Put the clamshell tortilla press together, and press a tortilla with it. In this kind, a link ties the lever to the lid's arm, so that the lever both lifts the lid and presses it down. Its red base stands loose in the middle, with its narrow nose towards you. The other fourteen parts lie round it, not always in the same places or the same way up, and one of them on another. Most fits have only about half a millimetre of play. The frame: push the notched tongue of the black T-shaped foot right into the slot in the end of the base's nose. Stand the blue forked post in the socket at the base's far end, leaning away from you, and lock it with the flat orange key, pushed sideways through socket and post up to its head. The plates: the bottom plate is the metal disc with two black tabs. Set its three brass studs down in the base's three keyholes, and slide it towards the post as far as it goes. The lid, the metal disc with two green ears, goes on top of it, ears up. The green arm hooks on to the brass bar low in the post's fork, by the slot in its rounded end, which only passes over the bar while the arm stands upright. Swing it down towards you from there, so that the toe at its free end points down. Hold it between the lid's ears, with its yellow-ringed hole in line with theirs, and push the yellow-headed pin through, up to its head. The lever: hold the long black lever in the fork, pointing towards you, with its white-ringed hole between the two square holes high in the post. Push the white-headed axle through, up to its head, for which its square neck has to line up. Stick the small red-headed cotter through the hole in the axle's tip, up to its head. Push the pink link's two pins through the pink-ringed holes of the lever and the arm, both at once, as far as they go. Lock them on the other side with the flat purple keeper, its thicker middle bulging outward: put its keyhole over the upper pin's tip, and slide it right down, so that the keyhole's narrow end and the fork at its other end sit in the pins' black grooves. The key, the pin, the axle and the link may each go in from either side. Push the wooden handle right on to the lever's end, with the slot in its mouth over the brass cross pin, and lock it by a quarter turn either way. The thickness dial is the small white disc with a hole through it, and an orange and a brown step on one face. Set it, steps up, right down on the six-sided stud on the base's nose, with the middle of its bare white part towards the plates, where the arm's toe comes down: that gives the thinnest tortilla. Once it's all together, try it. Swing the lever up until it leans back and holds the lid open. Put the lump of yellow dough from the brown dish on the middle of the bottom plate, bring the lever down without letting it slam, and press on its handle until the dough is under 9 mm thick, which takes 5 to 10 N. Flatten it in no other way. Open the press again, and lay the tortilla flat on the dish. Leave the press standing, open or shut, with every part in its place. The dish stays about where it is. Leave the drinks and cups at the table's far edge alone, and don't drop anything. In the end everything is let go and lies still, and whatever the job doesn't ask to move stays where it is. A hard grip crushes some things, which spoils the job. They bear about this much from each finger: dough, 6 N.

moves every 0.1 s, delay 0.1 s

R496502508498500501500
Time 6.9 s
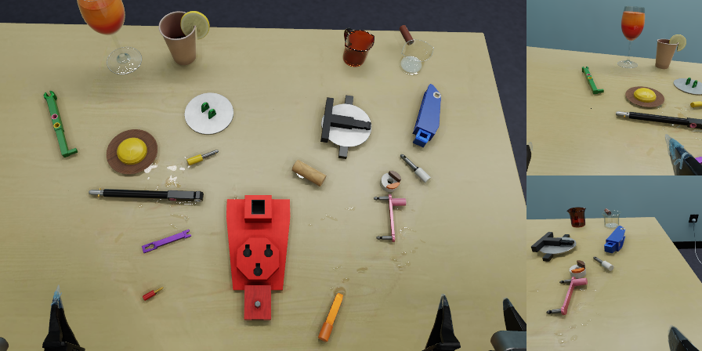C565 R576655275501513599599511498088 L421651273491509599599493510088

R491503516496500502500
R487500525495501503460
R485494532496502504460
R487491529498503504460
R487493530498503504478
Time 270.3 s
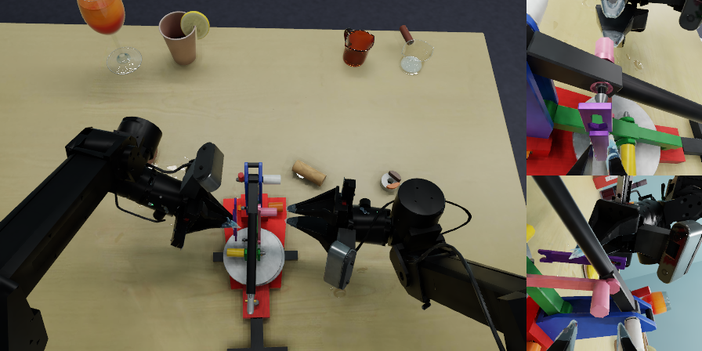C565 R510658307401506515500408539025 L491665305586548479500460408010

R488501503 L502499499
R491500504
R492501504
R492502503
R492502503
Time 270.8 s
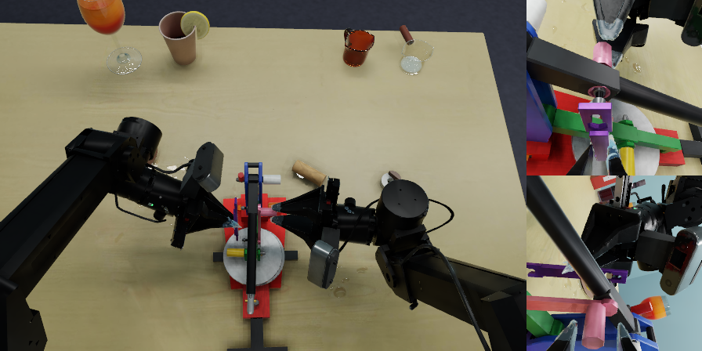C565 R505658307401506515501408539025 L491665305586546480500460408010

R492501503
R495501503
R498502502
R500502502
R500501502
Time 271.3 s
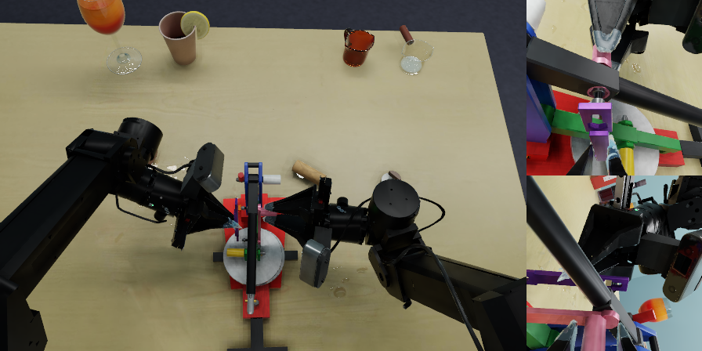C565 R502658307401506515501408539025 L491665304586546479500460408010

R500501502
hold
R500501501499501500475
R500501500499501500475
R500500500500500500487
R500500500500500500488
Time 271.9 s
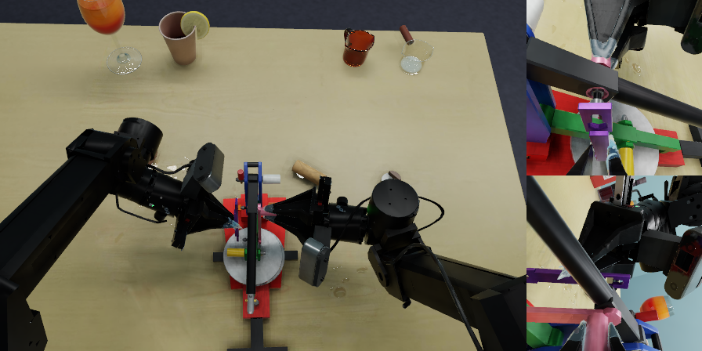C565 R502658308401506516501408540013 L491665304586546479500460408010

R500500500500500500488
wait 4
L500500501499500499491
L501500500
L501500500499500498491
L502502500
L503502500
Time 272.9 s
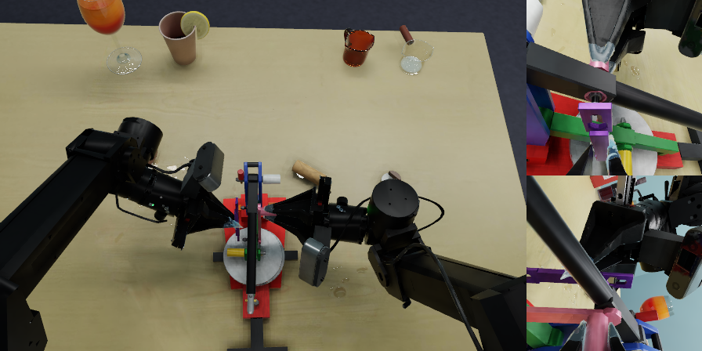C565 R502658308401506516501408540013 L491664304587545479499460408010

L504502500
L505502500
L506502500
L507502500
L508502500
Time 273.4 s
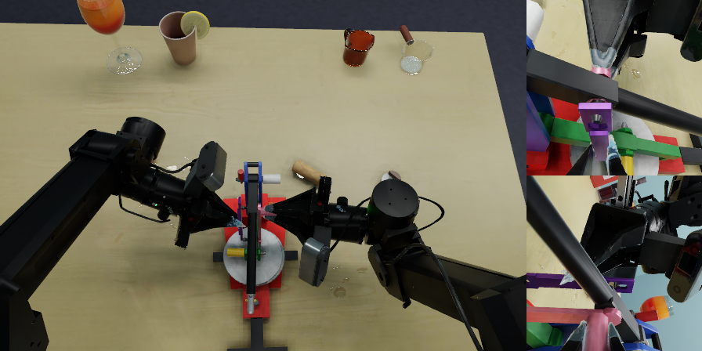C565 R502658308401506516501408540013 L493664305587545480500459409010

L507501499
L504500499
L502500500
hold
hold
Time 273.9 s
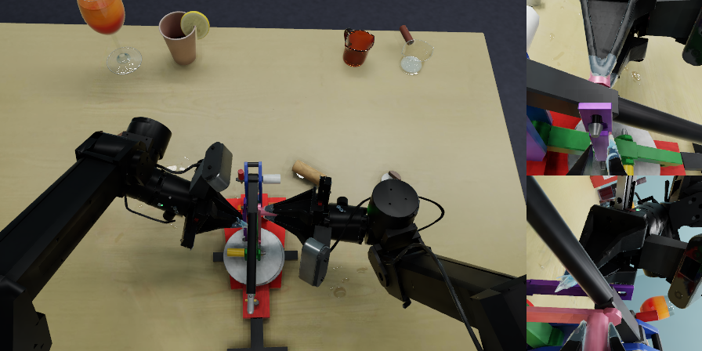C565 R502659308401506516501408540013 L495665305587545479499459409010

hold
L501501500500501499491
L502501500
hold
hold
hold
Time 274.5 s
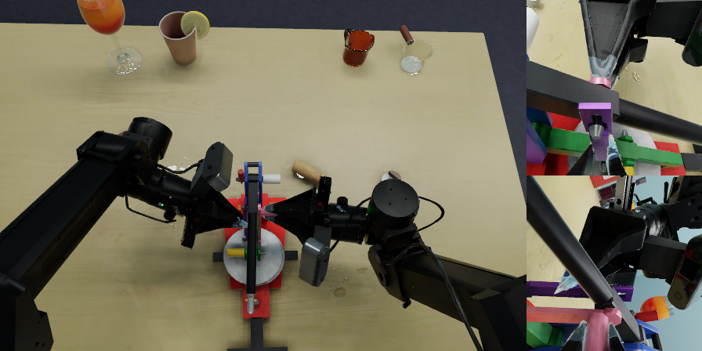C565 R502659308401506516501408540013 L495665305587544479498459409010

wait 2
L500501500
L499502500
L499503499
L499505498
L500507497
L500506498500500501491
L499507498
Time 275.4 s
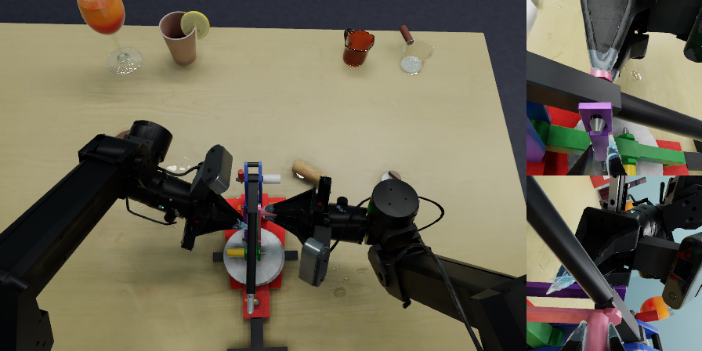C565 R502659308401506516501408540013 L495666304588543479498460409010

L499507498
L499507498500500503491
L499507498500500504491
L498507498500500504491
L498507498500500504491
L499507498500500504491
L499507498500500504491
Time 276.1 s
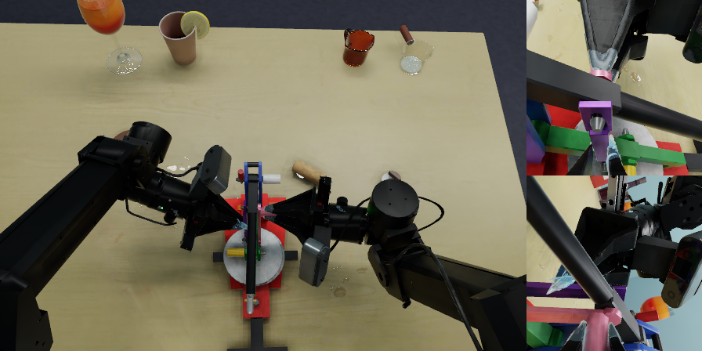C565 R502659308401506516501408540013 L495666304588542479497460409010

L498507498500500504491
L498507498500501504491
L499507498500501504491
L499506499499500504491
L498506499
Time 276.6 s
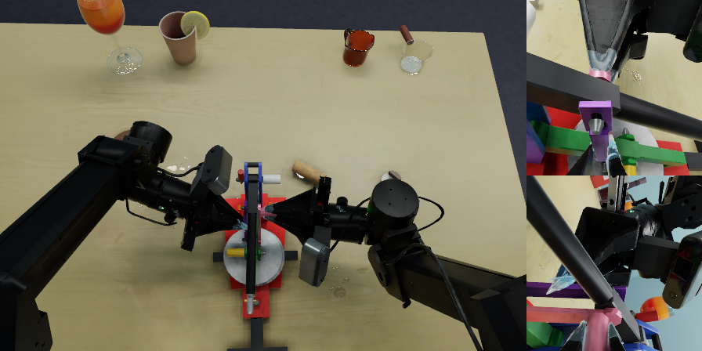C565 R502659308401506516501408540013 L495666304588543479497460408010

L498506499
L498505499
L499504500500500502491
L499502500
L499500501500500501491
hold
L499499501
L498500501
L498501501
L499499502500499499491
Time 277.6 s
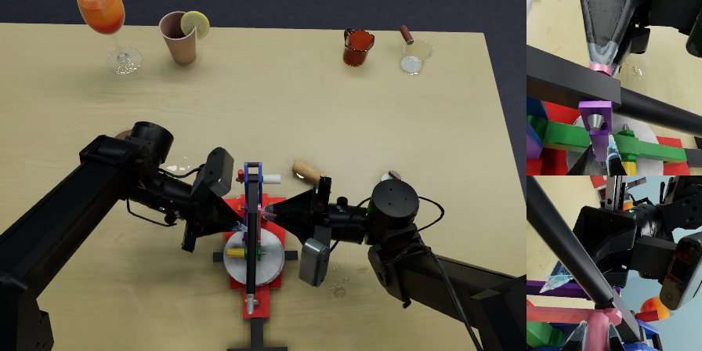C565 R502659308401506516501408540013 L495667304587545478498460409010

L499500502
L499501502
L499501501
L498501500
L498502500
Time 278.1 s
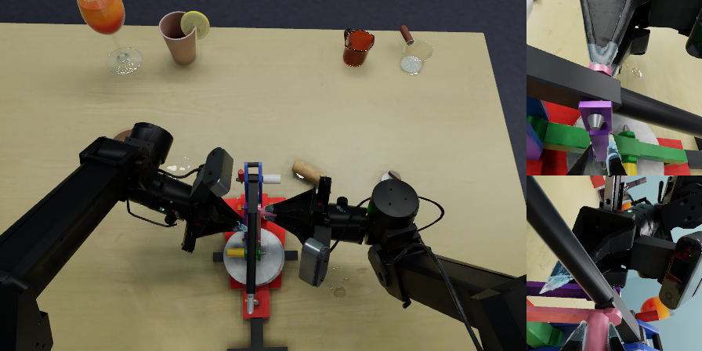C565 R502659308401506516501408540013 L495667304587544479498460408010

L498503500
L497503501
L498504501
L498504501
L499504500
L499504500
L498504500
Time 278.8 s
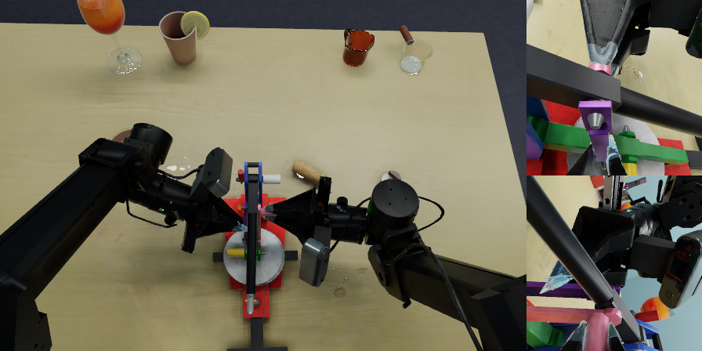C565 R502659308401506516501408540013 L495667304588544479498460408010

L498504500
L498504500
L498504500
L498504500
L498504500
L498504500
L498504500
L498504500
L498504500
L498504500
L498504500
L499501500500500501491
R500500499 L500498501501500499491
R500500499500499500514 L499499501500500499514
R500500499500499500514 L499499501500500499514
R500500499500500500511 L500498501500500499512
L500494502
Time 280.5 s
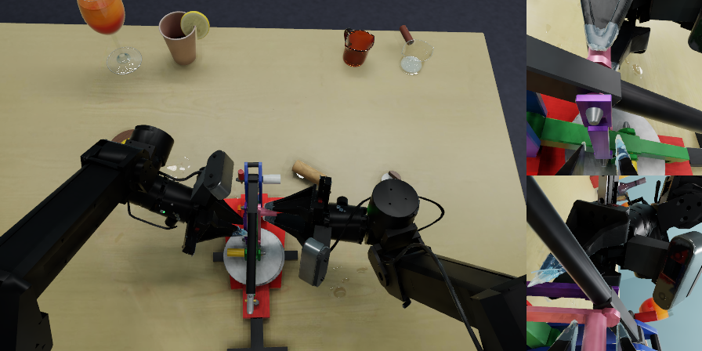C565 R502658308401506516501408539024 L495669303587545478498460408021

L500493503501499497500
L500493503501499497500
L501494502500500497500
R503500498 L499492502
R506500498 L496493502
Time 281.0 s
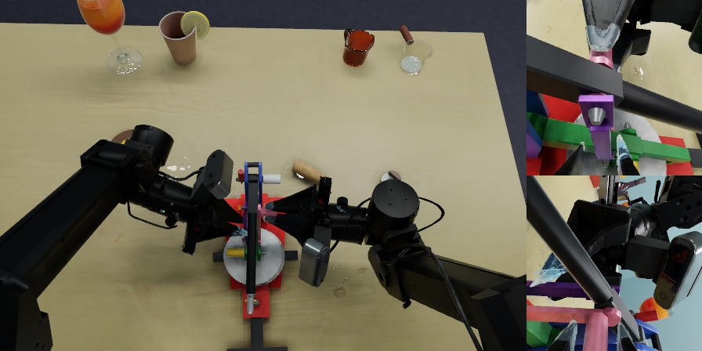C565 R502659308401506516501408540025 L495668304587544479498460408022

R513499497 L489494502
R520499496 L484494503
R524499495499499500500 L480492503
R525499494497499500500 L478491503500500500500
R521501498493502500519 L479491496504502498540
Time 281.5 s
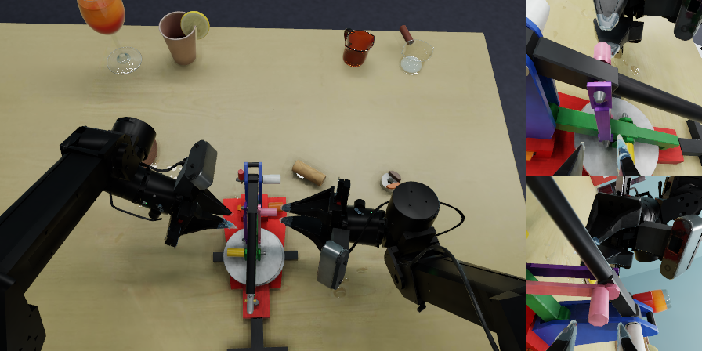C565 R510658307402506517501409541025 L488663305588543480498461408022

R517504501489504499519 L480491491508503497540
R513507506484507499512 L483490484513504495535
R511509510480509498500 L486488480518505493517
R510510512479511498500 L487489479520506492507
R510509513479511498500 L487490480521506492500
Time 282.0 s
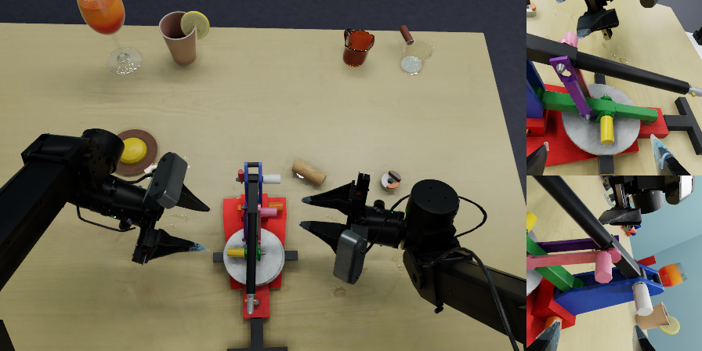C565 R517660309404513524504418557044 L480660299589541482492477403068

R510508513479511498500 L487490480521505493500
R511508513479511498500 L487489479521505493500
R511509512479511498500 L487489479521504493500
R511510512479512498500 L487490479521504493500
R510509512480512498500 L487491480521504494500
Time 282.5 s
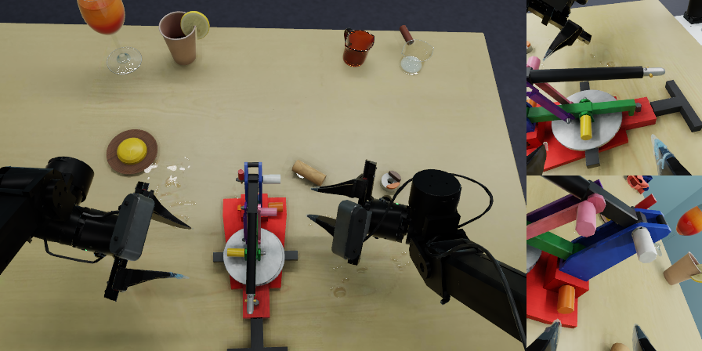C565 R521664315410526534512439578044 L474655289592537488484509402069

R510509512480512498500 L487491480521504494500
R511508512480512498500 L487491479521504495500
R511509512480512498500 L487490478521504495500
R511509512480513497500 L492494486513503497500
R511510511480513497500 L497497493505501498500
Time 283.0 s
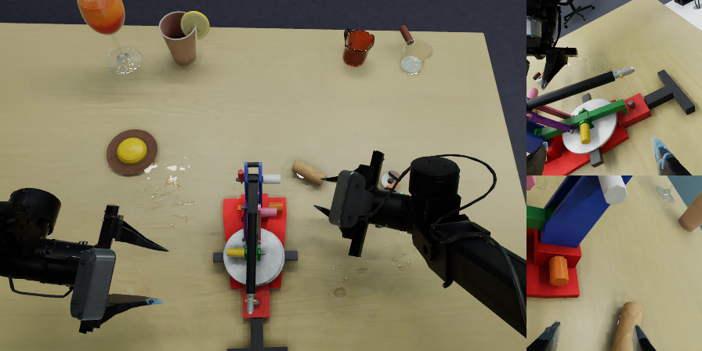C565 R525668321418542540525462589044 L468650280594534495480541411069

R512512511479513497500 L501500497
R511513510479513497500
R510512509481512497500
R509510508484511497500
R508509506487509497500
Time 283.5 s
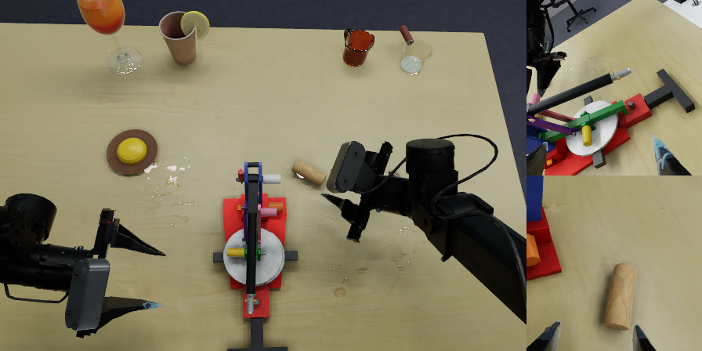C565 R530671326430558541540485590044 L467650279594533495480545413069

R505506503491505498500
R504506502492504499500
R504506503492505499500
R505506505491506498500
R505506505490507498500
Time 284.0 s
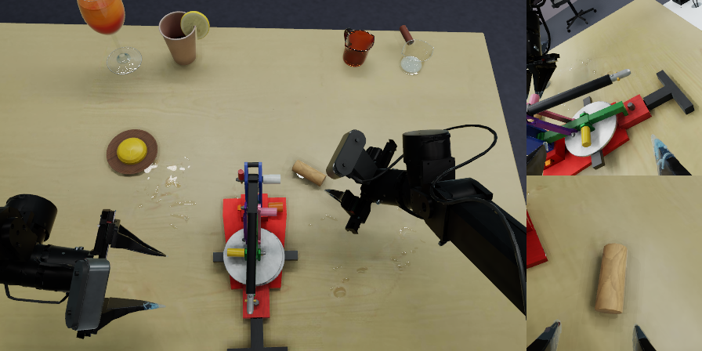C565 R532674328436566539548495588044 L468650279594533495480544412069

R503505503493505498500
R502504500495503499500
R500502500
hold
hold
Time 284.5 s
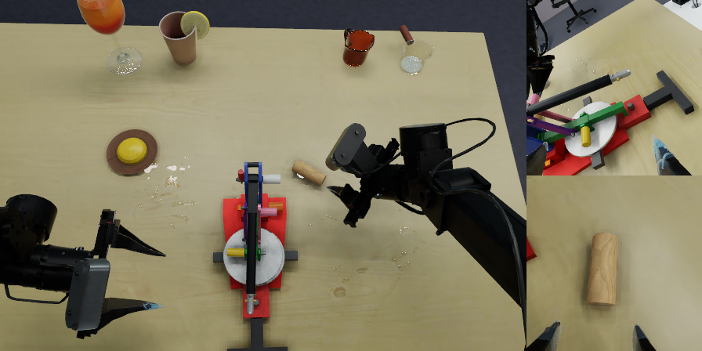C565 R533675329440570538553500585044 L468650279594533495480544412069

hold
hold
hold
hold
R493508504
R488514508
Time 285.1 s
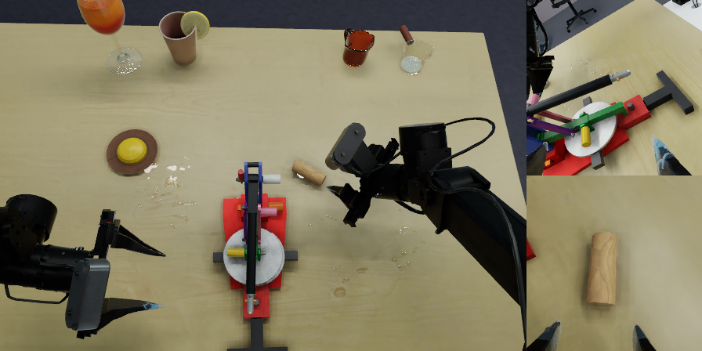C565 R533675330440571537553501585044 L468650279594533495480544412069

R489513508
R492509508
R493506509
R493507508
R494505506
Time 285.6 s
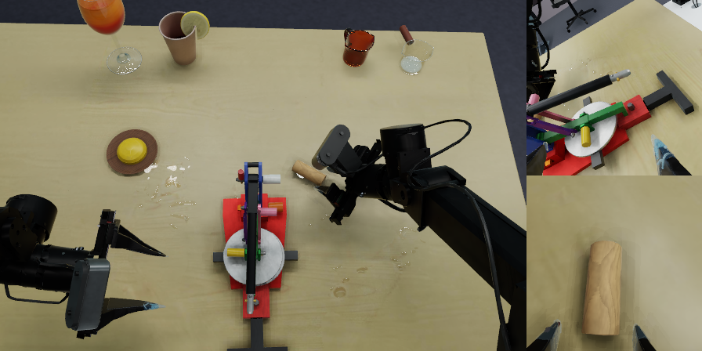C565 R528681332440571536553501585044 L468650279594533495480544412069

R496504506
R496503506
R495504505
R495504505
R496503505
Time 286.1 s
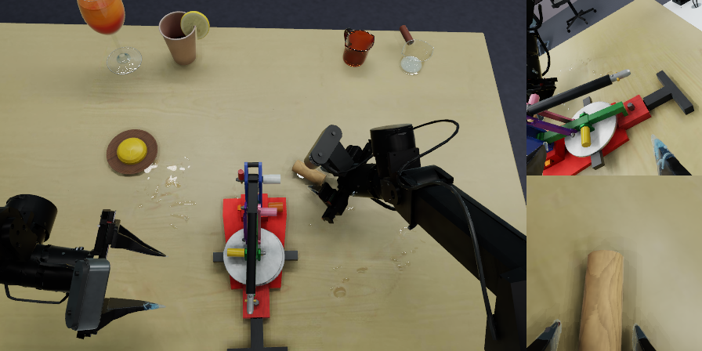C565 R526684334440571536553501585044 L468650279594533495480544412069

R498502504
R500500503
R500499502
hold
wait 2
R500499501502500500460
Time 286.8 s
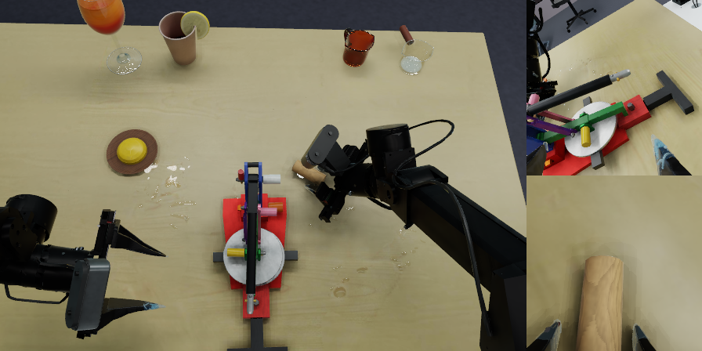C565 R525685335440571537553501585044 L468650279594533495480544412069

R501500500501500500460
R500500500501500500469
R500500499500500500477
R501500499500500500477
R501500499500500500477
hold
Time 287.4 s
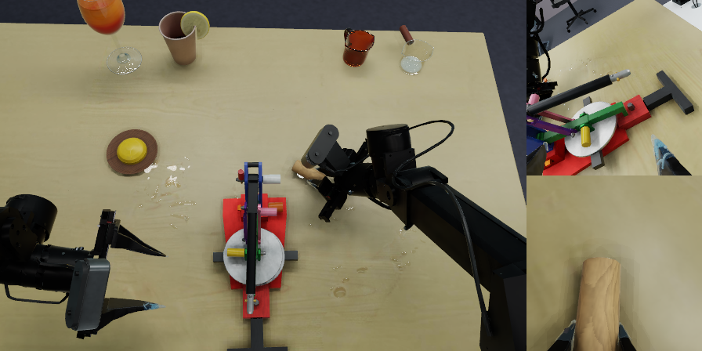C565 R525685335440570538553500585024 L468650279594533495480544412069

hold
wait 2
R500494499
R500489499
R499480498499501500490
R498472497499501500490
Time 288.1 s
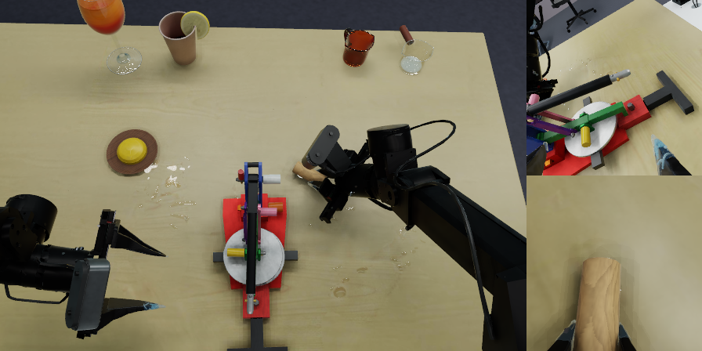C565 R525683334440571537553501585024 L468650279594533495480544412069

R494471486494504498490
R491475475489506497490
R490481467486508496490
R492484465486509495490
R494489471488509496490
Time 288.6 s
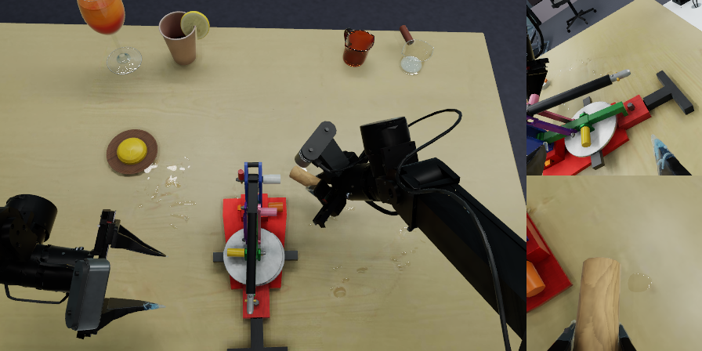C565 R523672324446578531559509580024 L468650279594533495480544412069

R495491470488509495490
R496490467488510494490
R496488467489509494490
R497488467490509493490
R499489465490510492490
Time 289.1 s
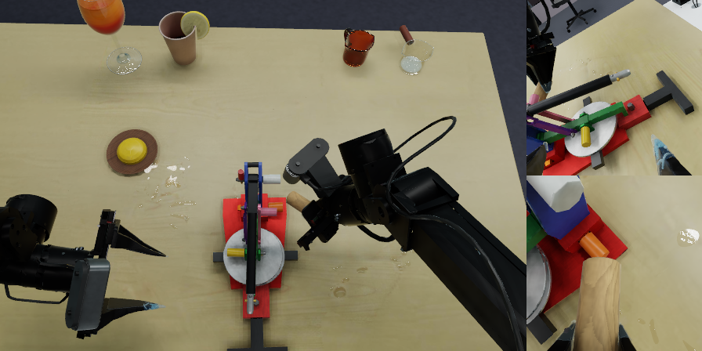C565 R521666309458588523570515570024 L468650279594533495480544412069

R499489466491509492490
R499489466492510491490
R500490465492511490490
R500489466493510491490
R501489466494511490490
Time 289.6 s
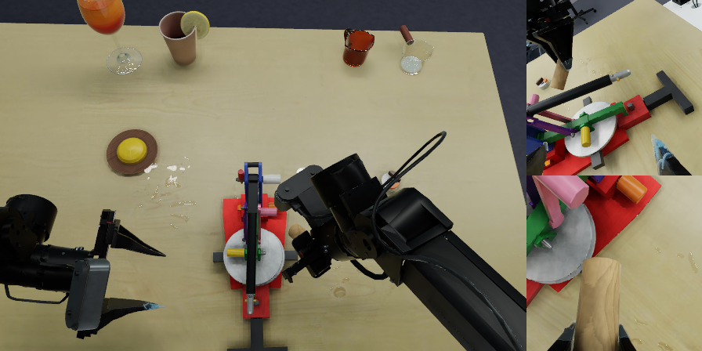C565 R520661292474595517581512558024 L468650279594533495480544412069

R502489466496512488490
R502490470497511489490
R502490469498511488490
R503490467500512486490
R502492473501510488490
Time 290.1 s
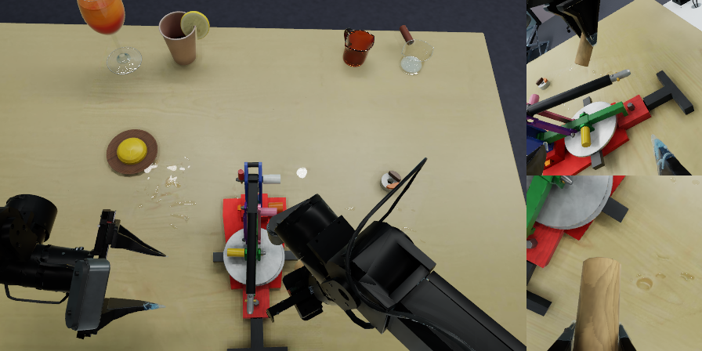C565 R521657277493599514589500545024 L468650279594533495480544412069

R503493474503511487490
R503494472505513484490
R500495468508513482490
R500498472511513482490
R498502479514512484490
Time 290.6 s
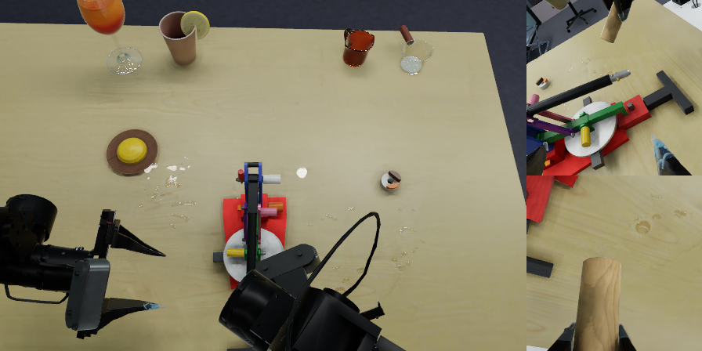C565 R520654262518596520592477531024 L468650279594533495480544412069

R495503484517510485490
R491505489520508487490
R489507492521506488490
R485508497523504491490
R482509500524503493490
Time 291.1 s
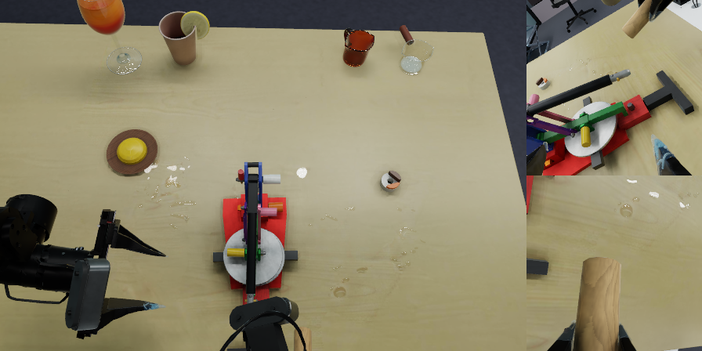C565 R516657253538583540588454512024 L468650279594533495480544412069

R479510502525500495490
R477510504525498497490
R476509505524497499490
R476507506521496501490
R481505505517496501490
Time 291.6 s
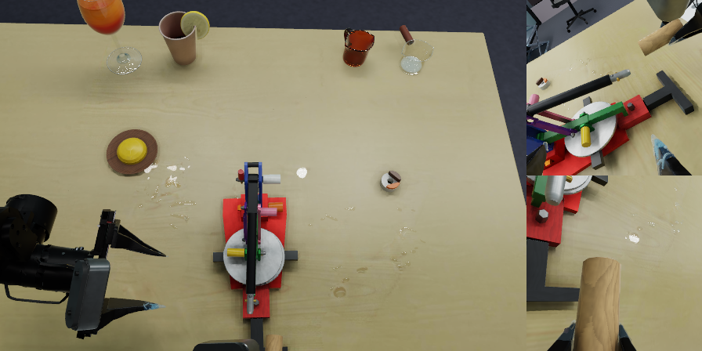C565 R506664252540564566586449497024 L468650279594533495480544412069

R484502508514496501490
R487501509511497501490
R488500510510497501490
R492499507507497500490
R495497507505497499490
